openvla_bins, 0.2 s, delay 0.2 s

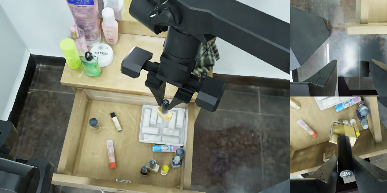R 40 13 616, -13 65 75, 90 40 -18, 13. L -248 150 576, 1 30 95, 99 13 -5, 32. Camera 684, 0 -43 -90

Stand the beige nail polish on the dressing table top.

129 120 132 128 133 140 19 128 128 128 128 128 128 98
